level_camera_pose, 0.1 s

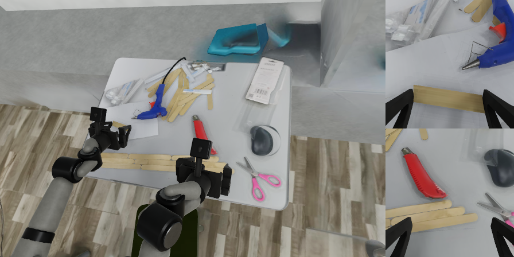R -83 616 164, 19 73 66, 96 -1 -26, 89. L -404 689 336, 19 62 76, 97 2 -26, 74. Camera 729, -19 90 40, 98 20 0
R479654291519573566596499474089 L399672334519562576597502474074

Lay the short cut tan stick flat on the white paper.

R479654291519573566596499474090 L399674334520563575596500474071
